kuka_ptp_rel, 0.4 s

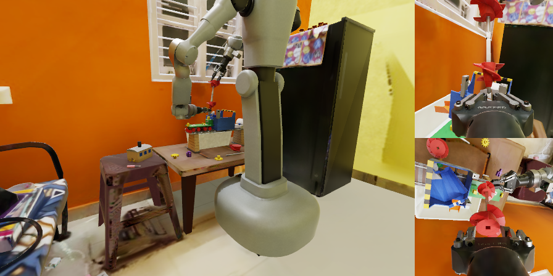R joints 4 56 -58 119 -40 15 -64, 394 50 507, 27 40 -87, -27 90 33, 52. L joints 63 -44 23 -62 -54 -42 54, 342 119 303, 32 -94 -8, -93 -33 14, 10. Camera -814 885 450, 81 -53 -25, -54 -84 1

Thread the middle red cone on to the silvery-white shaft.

R: PTP_REL {A1 -0.38, A2 0.22, A3 -0.33, A4 -0.12, A5 -0.58, A6 -0.26, A7 0.20}
R: GRIP(11.8)
L: PTP_REL {A1 0.06, A2 0.08, A3 0.04, A4 0.02, A5 0.03, A6 0.08, A7 -0.12}
L: GRIP(0.0)
